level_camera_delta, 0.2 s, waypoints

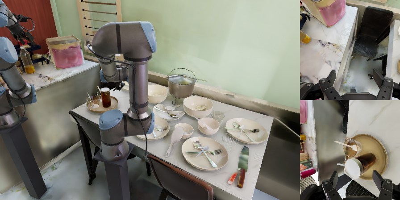R -274 585 1219, -59 75 30, 67 66 -32, 82. L -853 351 1402, 16 88 44, 95 -2 -31, 88. Camera 769, 0 50 87, 100 0 0

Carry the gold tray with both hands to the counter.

R566589461500500500499 L500500500500500500501
